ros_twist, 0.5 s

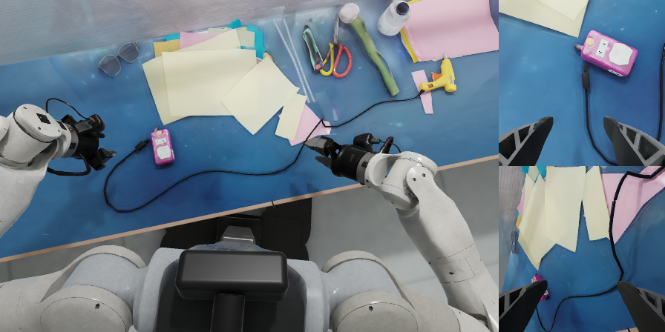R 284 -190 152, 37 60 -71, -38 -60 -70, 74. L 290 350 143, 13 -17 -98, -79 -61 0, 52. Camera 143 -10 929, 13 -2 -99, 2 -100 3

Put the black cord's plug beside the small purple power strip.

finished: true
